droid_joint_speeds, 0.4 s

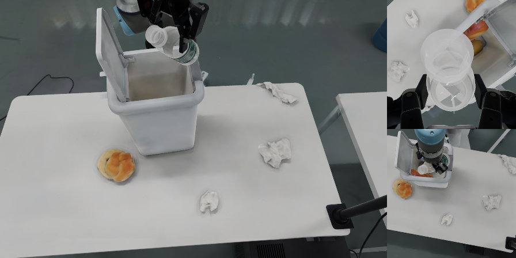R joints 138 -93 -64 -109 84 57, 453 270 494, 12 -1 -99, -14 -99 0, 57. Camera 797 476 864, -43 -19 -88, -42 91 1

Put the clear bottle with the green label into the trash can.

[-0.07, 0.30, -0.65, 0.38, -0.04, 0.02, 0.81]
